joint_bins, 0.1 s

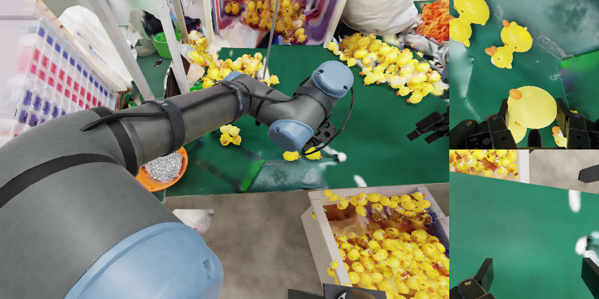R joints -108 -116 -89 -83 107 144, 515 -525 122, -20 38 -90, -21 88 42, 87. L joints -123 -112 -96 -56 104 103, 495 -99 147, 22 14 -96, -69 72 -5, 50. Camera 67 10 760, 49 11 -86, 12 -99 -6

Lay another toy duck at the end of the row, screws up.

128 128 128 128 128 128 254 119 111 148 122 132 123 29
